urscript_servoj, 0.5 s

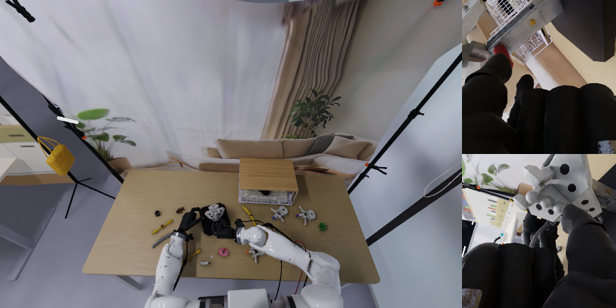R joints -54 -59 19 -92 -153 -5 -22, 452 95 155, 83 28 -48, 28 -96 -7, 23, tips 2 -129 206, 11 -155 198, -20 -127 106, -7 -125 94, 13 -116 90. L joints 84 -68 -77 -61 17 -37 9, 521 190 112, 26 -96 4, 97 26 -1, 22, tips -14 138 205, 3 163 199, -19 130 105, -5 128 94, 12 123 87. Camera -52 61 1270, 67 -4 -74, -5 -100 1
servoj([-0.9373, -1.0373, 0.3398, -1.6102, -2.6749, -0.0847, -0.3786]) # right
rq_move(194) # right
set_thumb([0.002, -0.129, 0.206]) # right
set_index([0.011, -0.155, 0.198]) # right
set_middle([-0.020, -0.127, 0.106]) # right
set_ring([-0.007, -0.125, 0.094]) # right
set_little([0.013, -0.116, 0.090]) # right
servoj([1.4610, -1.1829, -1.3376, -1.0620, 0.3051, -0.6522, 0.1528]) # left
rq_move(195) # left
set_thumb([-0.014, 0.138, 0.205]) # left
set_index([0.003, 0.163, 0.199]) # left
set_middle([-0.019, 0.130, 0.105]) # left
set_ring([-0.005, 0.128, 0.094]) # left
set_little([0.012, 0.123, 0.087]) # left

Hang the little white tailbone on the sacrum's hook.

servoj([-0.9539, -1.0189, 0.3347, -1.6395, -2.6815, -0.0823, -0.3623]) # right
rq_move(185) # right
set_index([0.011, -0.155, 0.197]) # right
servoj([1.4707, -1.1661, -1.3471, -1.0593, 0.2903, -0.6634, 0.1424]) # left
rq_move(188) # left
